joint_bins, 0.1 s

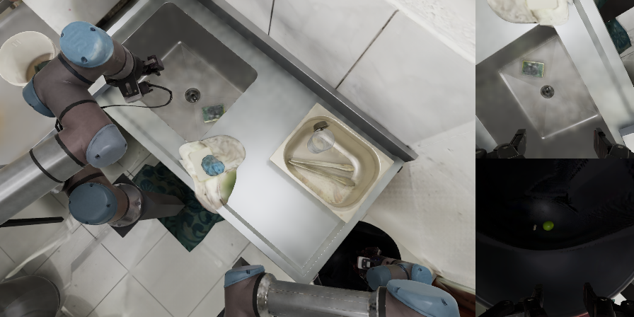R joints 43 -35 107 -145 -88 -138, 438 -549 644, -17 24 -96, -98 -4 17, 49. L joints 81 -118 124 -107 -78 -68, 363 422 1153, 22 18 -96, -86 50 -10, 77. Camera 264 -24 1893, 13 12 -98, 66 -75 0

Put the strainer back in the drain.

128 128 128 128 128 128 142 113 138 122 133 135 114 223
